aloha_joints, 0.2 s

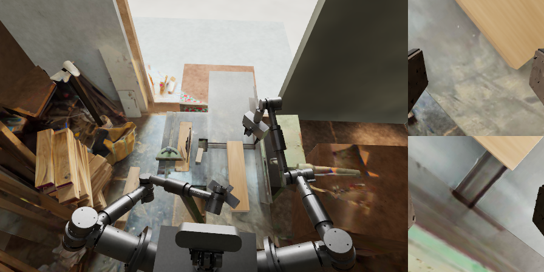R joints 163 -92 -75 -40 9 109 -119, 642 -227 134, 0 0 -100, 74 67 0, 78. L joints 24 115 -34 -94 -37 103 -68, 273 -87 135, 23 -18 -96, -59 -80 0, 68. Camera -92 12 1253, 54 3 -84, 7 -100 1
[0.422, 2.000, -0.585, -1.641, -0.652, 1.804, -1.183, 0.87, 2.851, -1.612, -1.308, -0.706, 0.159, 1.900, -2.085, 1.00]

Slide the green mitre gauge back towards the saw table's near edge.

[0.417, 1.996, -0.597, -1.646, -0.657, 1.813, -1.185, 0.86, 2.847, -1.608, -1.305, -0.720, 0.161, 1.912, -2.086, 1.00]
